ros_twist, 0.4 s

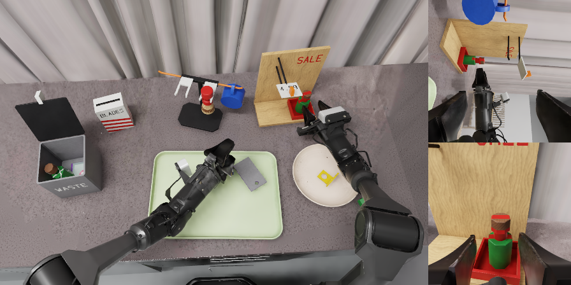R 513 -306 96, 96 26 -14, 27 -96 2, 45. L 339 -46 163, 74 -67 -1, 4 3 100, 77. Camera 17 -8 848, 46 0 -89, -3 -100 -2

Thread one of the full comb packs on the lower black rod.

right_twist: {linear: {x: -0.001, y: 0.000, z: 0.002}, angular: {x: 0.00, y: 0.00, z: 0.00}}
right_gripper: {position: 0.046}
left_twist: {linear: {x: -0.059, y: 0.036, z: -0.035}, angular: {x: 0.65, y: -0.14, z: -0.16}}
left_gripper: {position: 0.078}
